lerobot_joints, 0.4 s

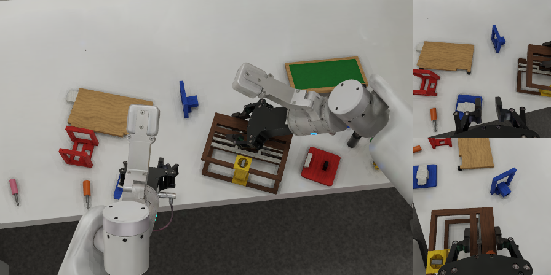R joints 63 13 -75 -35 36 14 46, 613 -18 86, 28 66 -70, 92 -38 1, 37. L joints -20 20 25 -99 -57 61 40, 539 141 137, 67 -11 -74, -17 -99 0, 22. Camera 193 89 1060, 38 -5 -92, -12 -99 0
{"right_j1.pos": 62.6, "right_j2.pos": 13.1, "right_j3.pos": -74.7, "right_j4.pos": -34.8, "right_j5.pos": 36.2, "right_j6.pos": 14.0, "right_j7.pos": 45.7, "right_grip.pos": 52, "left_j1.pos": -20.4, "left_j2.pos": 19.6, "left_j3.pos": 25.4, "left_j4.pos": -99.2, "left_j5.pos": -57.0, "left_j6.pos": 60.9, "left_j7.pos": 39.5, "left_grip.pos": 31}

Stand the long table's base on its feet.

{"right_j1.pos": 62.3, "right_j2.pos": 17.0, "right_j3.pos": -74.4, "right_j4.pos": -42.7, "right_j5.pos": 36.2, "right_j6.pos": 16.0, "right_j7.pos": 43.5, "right_grip.pos": 0, "left_j1.pos": -20.4, "left_j2.pos": 19.6, "left_j3.pos": 25.4, "left_j4.pos": -99.2, "left_j5.pos": -57.0, "left_j6.pos": 60.9, "left_j7.pos": 39.5, "left_grip.pos": 32}
